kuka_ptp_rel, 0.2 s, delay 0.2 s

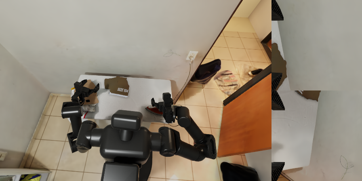R joints 9 -57 -26 -156 -123 53 -71, 371 -222 216, 81 13 -58, 17 -98 3, 105. L joints 2 18 33 -145 22 70 -31, 480 332 212, 92 -27 -27, -28 -96 2, 105. Camera -159 -45 1221, 50 1 -87, 7 -100 2

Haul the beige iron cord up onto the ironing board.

R: PTP_REL {A1 3.97, A2 2.22, A3 -4.49, A4 1.33, A5 2.83, A6 1.14, A7 4.66}
